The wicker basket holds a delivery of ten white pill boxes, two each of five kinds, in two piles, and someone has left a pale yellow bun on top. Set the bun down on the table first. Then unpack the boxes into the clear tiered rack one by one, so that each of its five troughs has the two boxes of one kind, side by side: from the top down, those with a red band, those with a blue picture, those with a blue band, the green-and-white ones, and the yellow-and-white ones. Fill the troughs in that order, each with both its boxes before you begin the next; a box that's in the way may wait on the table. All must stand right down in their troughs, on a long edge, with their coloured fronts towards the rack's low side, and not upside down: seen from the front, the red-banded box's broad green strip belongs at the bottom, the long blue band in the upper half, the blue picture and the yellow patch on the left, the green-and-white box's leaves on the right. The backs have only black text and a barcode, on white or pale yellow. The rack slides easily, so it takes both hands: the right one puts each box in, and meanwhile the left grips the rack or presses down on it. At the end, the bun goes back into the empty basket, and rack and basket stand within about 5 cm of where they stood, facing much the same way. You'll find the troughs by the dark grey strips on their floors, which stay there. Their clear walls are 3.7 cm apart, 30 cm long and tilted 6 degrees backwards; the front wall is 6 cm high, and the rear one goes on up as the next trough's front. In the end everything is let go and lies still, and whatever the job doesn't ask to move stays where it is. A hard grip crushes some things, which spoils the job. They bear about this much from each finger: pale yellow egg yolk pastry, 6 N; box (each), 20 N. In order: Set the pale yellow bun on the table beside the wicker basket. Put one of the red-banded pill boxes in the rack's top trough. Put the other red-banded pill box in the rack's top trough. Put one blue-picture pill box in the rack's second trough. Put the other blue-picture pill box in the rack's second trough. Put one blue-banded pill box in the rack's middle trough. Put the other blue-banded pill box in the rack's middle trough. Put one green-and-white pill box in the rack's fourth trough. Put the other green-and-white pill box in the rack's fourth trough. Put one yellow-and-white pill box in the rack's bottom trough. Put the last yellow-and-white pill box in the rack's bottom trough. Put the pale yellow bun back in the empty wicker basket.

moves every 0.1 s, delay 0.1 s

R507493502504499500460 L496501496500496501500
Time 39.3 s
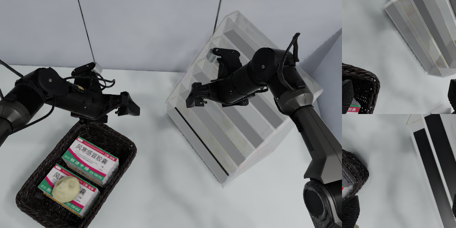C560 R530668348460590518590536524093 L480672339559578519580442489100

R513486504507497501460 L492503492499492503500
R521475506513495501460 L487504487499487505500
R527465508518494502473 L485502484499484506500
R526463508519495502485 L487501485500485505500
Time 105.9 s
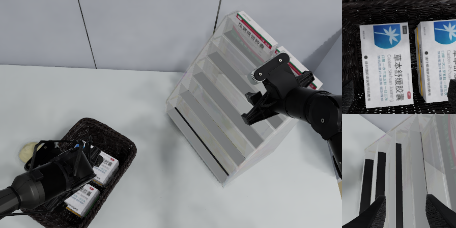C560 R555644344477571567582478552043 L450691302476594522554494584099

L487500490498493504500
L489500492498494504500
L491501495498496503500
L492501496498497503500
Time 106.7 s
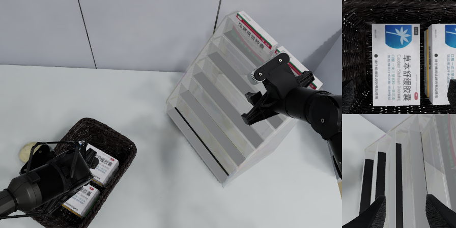C560 R555644344477571567582478552043 L448691300474594519550496587099

L496501499
L497501500
hold
hold
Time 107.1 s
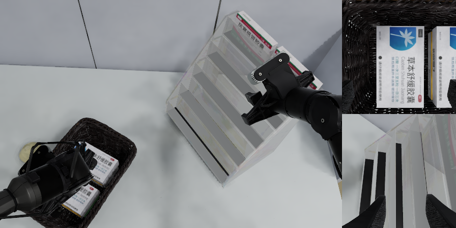C560 R555644344477571567582478552043 L447691300472594519549497587099

hold
hold
hold
hold
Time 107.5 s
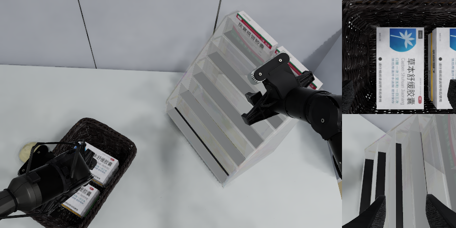C560 R555644344477571567582478552043 L447691300472594519549497587098

L497509502499500499495
L494517504498500497495
L491529507497501495492
L491536509497503493494
L494533508498503493500
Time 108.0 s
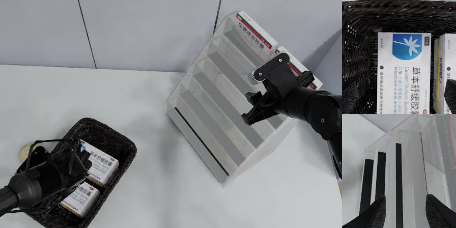C560 R555644344477571567582478552043 L442699301473595515548499588090

L497529507499502494500
L499526507500501495500
L500521506500501496500
L501516505501501497500
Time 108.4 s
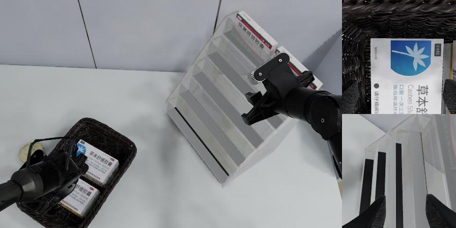C560 R555644344477571567582478552043 L440708302478597513548499587090

L502508504
L503503504
L503501503501501499495
L503500503501501499495
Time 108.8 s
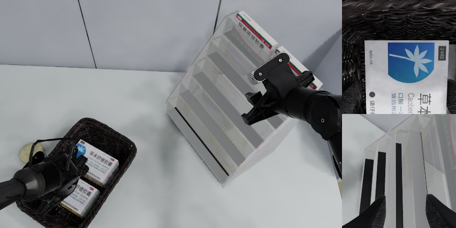C560 R555644344477571567582478552043 L440710303478597514549499587087

L503500503501501499492
L503500503501501499492
L503500503501501499492
L502500502501501499492
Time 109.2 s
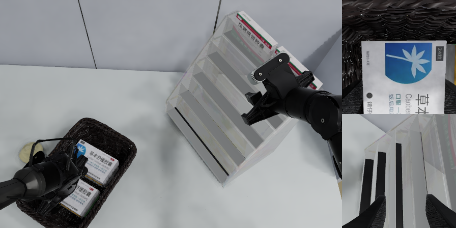C560 R555644344477571567582478552043 L440710303478597514550498587075

L502499501500500499494
hold
hold
hold
L501493500500500500506
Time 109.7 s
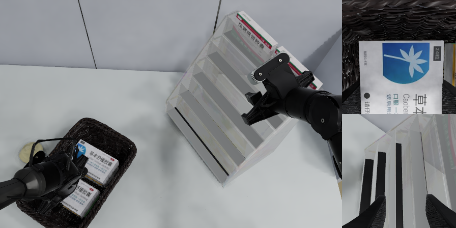C560 R555644344477571567582478552043 L441710303479597514550498587074

L502487500
L501473499
L500461499
L499460498
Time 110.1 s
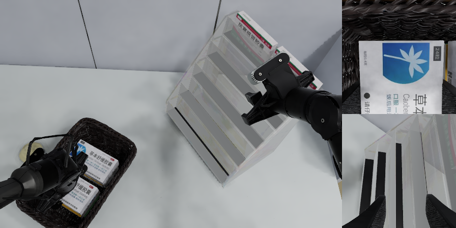C560 R555644344477571567582478552043 L441703304479597515549497587074

L504460500501502499500
L510460502503505497500
L510468502503505497500
R496501496499500504500 L520474504505509495500
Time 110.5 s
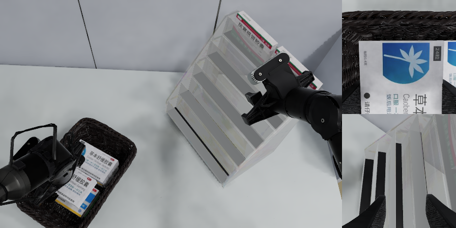C560 R555644344477571567582478552043 L444690306482597519553493585074

R492501491497501507500 L528478507507512493500
R492502491497501507500 L526483507507511493500
R485505483493503512500 L530482510509512492500
R478507476490503516500 L535480512510514490500
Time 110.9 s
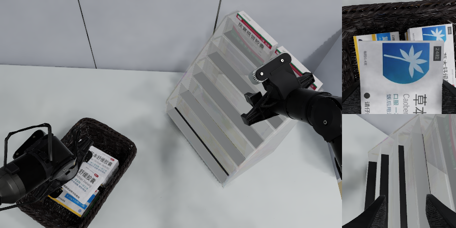C560 R554643342473570566584483551043 L450686308489596525560486579074

R480507478491503514500 L531482511509512492500
R478507476491503516500 L533481511509513491500
R476508474490504518500 L535479512510514490500
R479507478491503515500 L530482510509512491500
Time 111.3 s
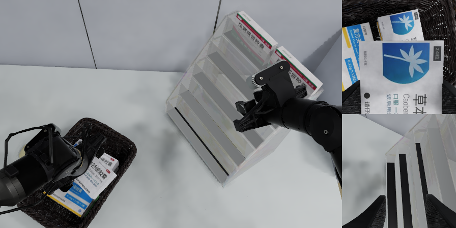C560 R546644334463570561588505548043 L461681312503594535569472567074

R478506478490504516500 L533480511510513490500
R476506475489504518500 L536478512511514490500
R480506478491503515500 L531480510509512491500
R478505477491503517500 L534478511510513490500
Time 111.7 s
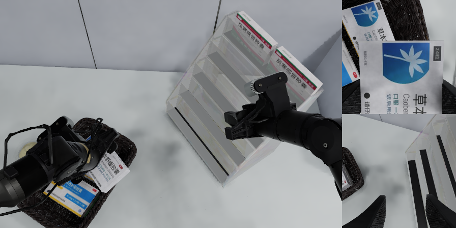C560 R539645326454569556587523543043 L470676316516589542574461554074

R476505476490504518500 L537477512511514490500
R480504481492504515500 L532480510509512491500
R479503481492505517500 L534479510510513491500
R477502479491505518500 L537479511510515490500
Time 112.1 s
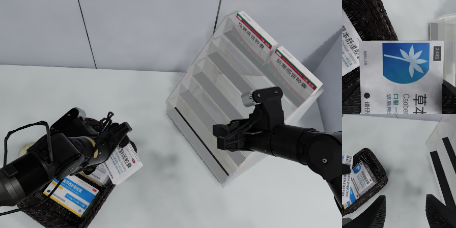C560 R532646319445566551584541537043 L479670319530583547577450540074

R481502482493504515500 L532482509509512492500
R479502481492505517500 L534480510510513491500
R479502480492505517500 L535479511510513491500
R481502483493505515500 L531480510509512492500
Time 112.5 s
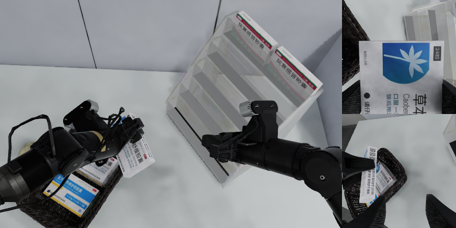C560 R526646312438561549578555531043 L488666322541577549577442527074

R483503488493504513500 L529481509508511491500
R485504493495504511500 L525482509508510492500
R486505495496503509500 L523483509508509493500
R488505496497503508500 L519484509507507494500
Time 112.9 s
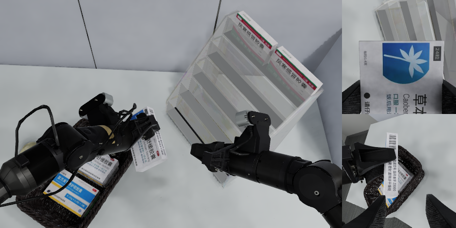C560 R521647308433557547572565524043 L496662324553570548575435513074

R491504497497503506500 L515486508506505494500
R494503499498502505500 L510489506504503496500
R495503501499502503500 L509490505504502496500
R495505503 L509490505504502496500
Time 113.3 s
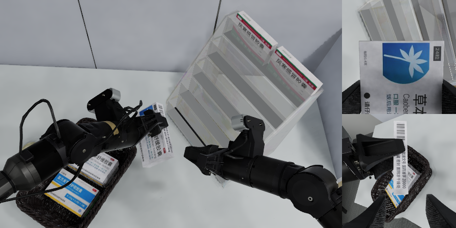C560 R518647307430555547569569522043 L500660325558567547573432507074

R494506504 L510489506504503496500
R495508506 L510489506505503496500
R495511507 L510489506505503496500
R496511506 L507490505504502497500
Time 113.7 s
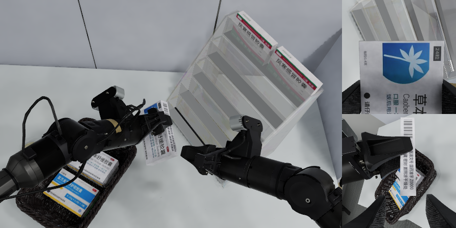C560 R516647308430553547568570522043 L503659326561564547571430503074

R498510505 L504491504503501497500
R499509504 L502492504502500498500
R499509504 L501494504
R499509504 L501494503
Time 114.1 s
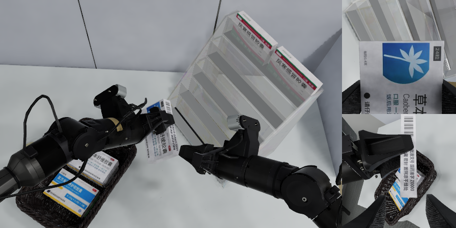C560 R516647308430553547568570522043 L503658327562563547571429501074

R500509504 L501495503
R500507503 L501495502
R500504502 L501495502
L501497501
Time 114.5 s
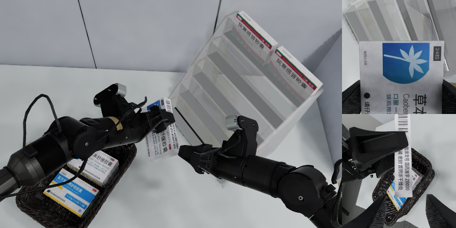C560 R516650309431554547569570521043 L504658327562562547570429501074

hold
hold
hold
hold
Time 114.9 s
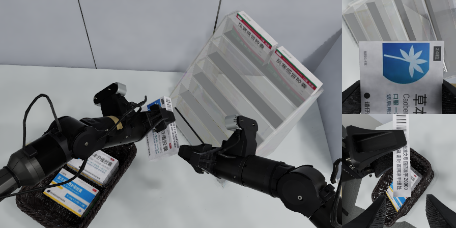C560 R516650309431554547569569521043 L504657327562562548570429501074

R495502503499500501500
R490505506
R483509510
R479510512
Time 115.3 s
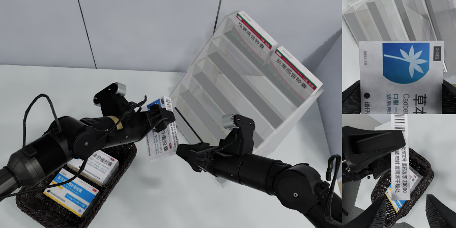C560 R514652311431555547569570520043 L504657327562562548570428501074

R481509511
R485505509
R491500505
R495497502
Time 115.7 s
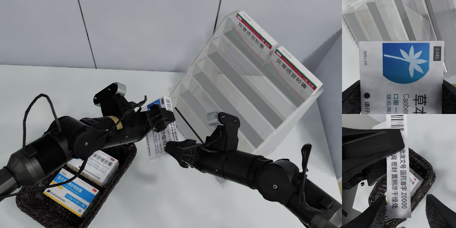C560 R509656314431555547569569520043 L504657327562562548570428501074

R497495500501499502495
R498494500501499502495
R498495500501500501492
R499496500501500501492
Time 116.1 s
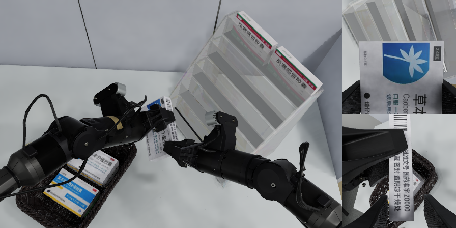C560 R508656314430554546568570520037 L504657327562562548570428501074

R500497501500500501492
R500497501501500500492
R500498500501500500492
R500499500500500500492
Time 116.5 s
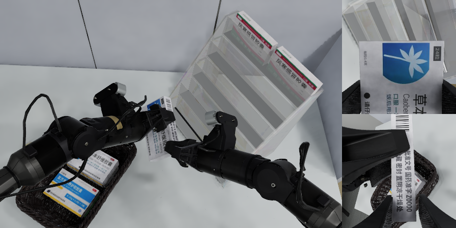C560 R508655314430554547568571521023 L504657327562562548570428501074

R501499500500500500494
hold
hold
hold
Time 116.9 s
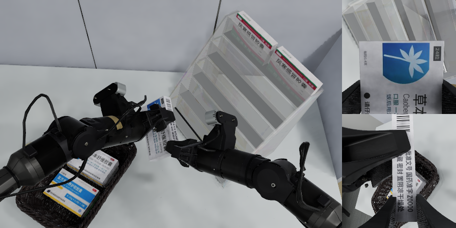C560 R508655314430554547568571521021 L504657327562562548570428501074

hold
L500500500500500500516
L500500500500500500516
L500500500500500500510
hold
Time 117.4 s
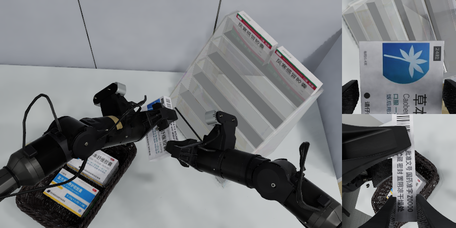C560 R508655314430554547568571521021 L504657327562562548570428501089

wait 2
R505504502 L497498498
R509508505 L494495496
R517507515502499494500 L492493494
R523506522503497489500 L490494492
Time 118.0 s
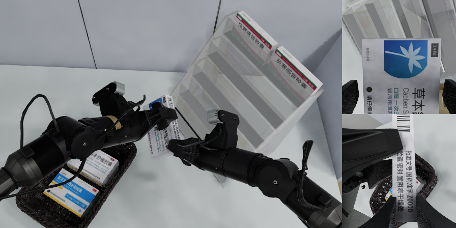C560 R512655317431555547569569522021 L503654327563560549569427500089

R526500529505496484500 L493502497500502502500
R525495534507494480500 L496510504501504504500
R519496527505495483500 L498513505501505505500
R520496527505495483500 L501520512503508507500
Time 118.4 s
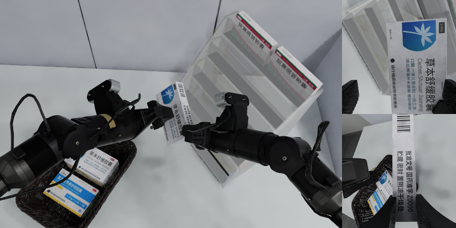C560 R518653326438562548578555530021 L501654328563560549571429496089

R522496529505495482500 L503525519504511509500
R519497526504496484500 L503523519504511509500
R520496528505496483500 L504523520505512509500
R522496530505496482500 L504524522506513510500
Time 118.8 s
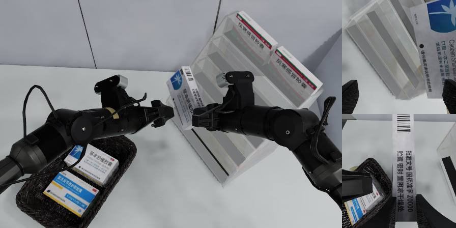C560 R525650336448570550585536538021 L502661335562564545576438482089

R519496526504496485500 L504521518505511508500
R520496528504496483500 L504523519505512509500
R522495531505495482500 L504524521505513509500
R519496527504496484500 L504521518504512508500
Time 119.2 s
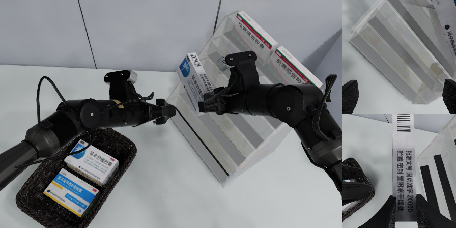C560 R532647345459575552588518544021 L503668343562567542579448468089

R522495528505496483500 L504523519505512508495
R523494530505496482500 L504524521505513509495
R520496527504496485500 L504521518505512508492
R521495529505496484500 L503523519505512509492
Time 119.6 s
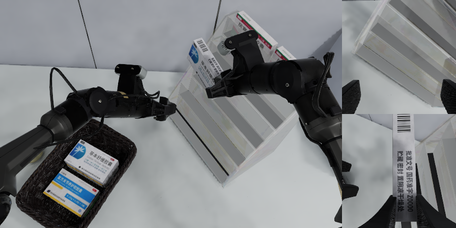C560 R538644353468577555588502548021 L504674349561569540578457455082

R523495531505496482500 L504524520505513509492
R519495526504497484500 L504521517504512508492
R519497523504497486500 L503524520505513509492
R516498521503497488500 L503527523507515511492
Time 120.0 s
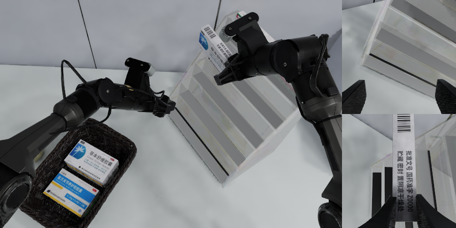C560 R544641363480578559584483552021 L505681357559572537574469441069

R511499515502498492500 L503530528508517513492
R506502509500499495500 L503533529508518514492
R503504503 L503532528508518514492
R502504502 L502530525507516512492
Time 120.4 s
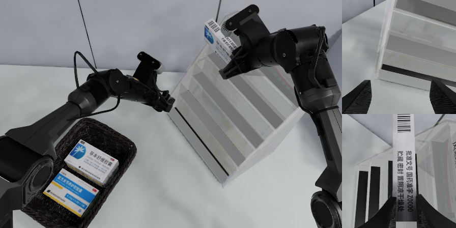C560 R546640365483579559582478553021 L507689367556576534566484427058

R501504502 L501523518505513509492
R501503502 L502520513503509507492
R501503502 L504518509501507505492
R501502501 L505517507501505504492
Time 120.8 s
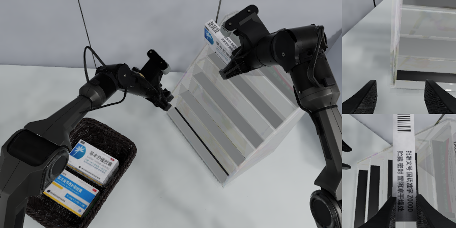C560 R546641365483579559582478553021 L507695374553578533559494419047

L504516505500505503492
L503514503500504503492
L502510501499503502492
L502510500498501502493
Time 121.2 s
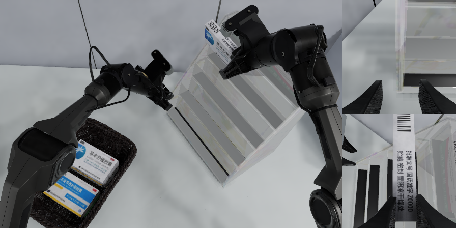C560 R547641366483579559582478553021 L508698376552579533556498417035

L503510499
L504511499
L506512498
L506510497
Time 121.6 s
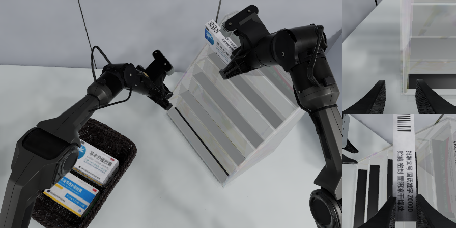C560 R547641366483579559582478553021 L509700378551579533556499417031

L505507495
L505505494
L504504494
L504504494
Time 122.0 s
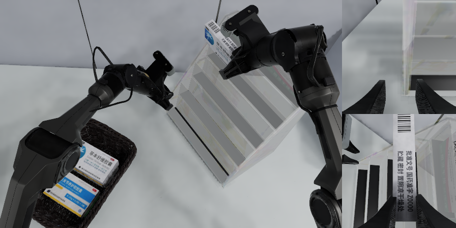C560 R547641366483579559582478553021 L509701378551579533556498417031

L504504494
L504503495
L503502496
L501501498
hold
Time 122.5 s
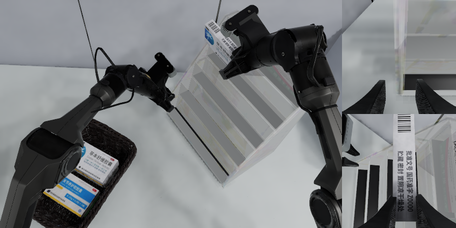C560 R547641366483579559582478553021 L510702377551580531555497417031

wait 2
R504501504 L502504502
R508502508 L505508503500500499500
R515503516 L509514506
R519503521501499501500 L513517507
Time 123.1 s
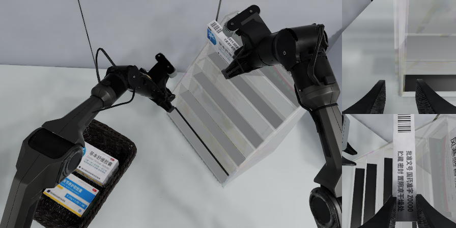C560 R551643369485579559582477552021 L511705378551580531555496417031

R516502519 L513514507
R512501515 L510510505
R504499509 L505504503501500500495
R499497503 L502500503502500500495
